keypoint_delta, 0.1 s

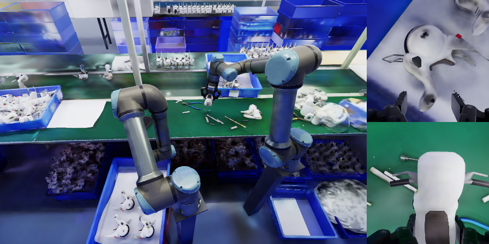R 176 806 1021, -9 99 -5, -97 -8 23, 50. L -254 1177 678, 3 100 -5, -81 -1 -58, 61. Camera 927, 0 71 71, 100 0 0

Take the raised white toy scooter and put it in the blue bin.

R436473446453496508530499467 L500500500497500497504500502
